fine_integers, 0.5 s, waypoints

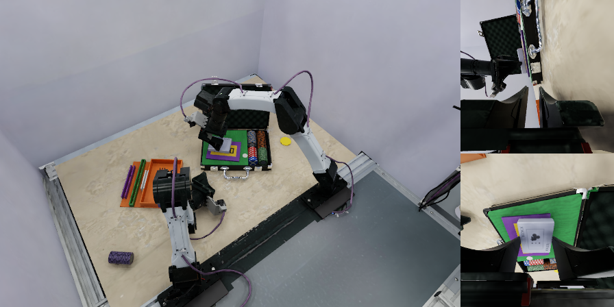R 413 -81 72, 18 18 -97, 70 -71 0, 72. L 307 59 44, 37 -90 -24, -9 22 -97, 22. Camera -248 336 980, 50 -36 -78, -58 -82 1
41259,-8142,7204,-27974,-11422,-3621,7169,30708,5859,4437,-4473,22571,-17650,2235

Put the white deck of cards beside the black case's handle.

20245,-6040,9637,-26609,-10757,-6072,5598,30707,5857,4461,-4471,22575,-17647,2250
